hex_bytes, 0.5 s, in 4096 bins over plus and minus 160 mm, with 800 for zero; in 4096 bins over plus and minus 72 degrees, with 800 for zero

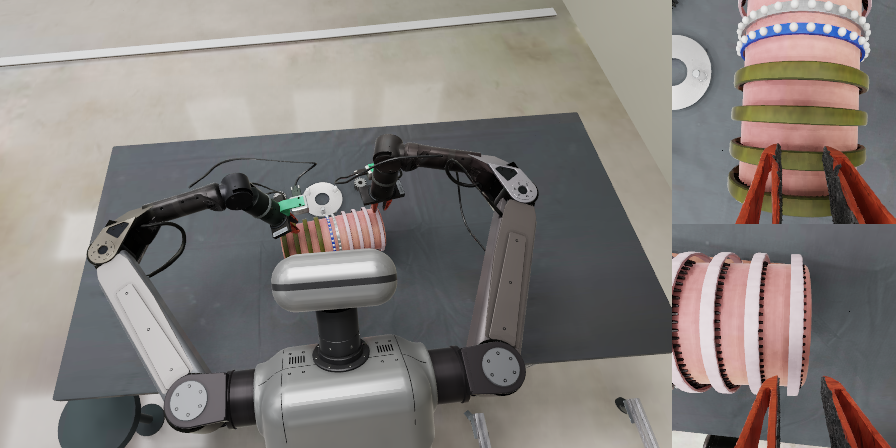R 95 947 568, -1 100 1, 97 1 23, 22. L -134 957 522, 45 89 11, 23 0 -97, 22. Camera 1200, -2 88 48, 100 2 0

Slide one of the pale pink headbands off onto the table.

7F87FC90A7FF80280AC8080E801896800800800C6A
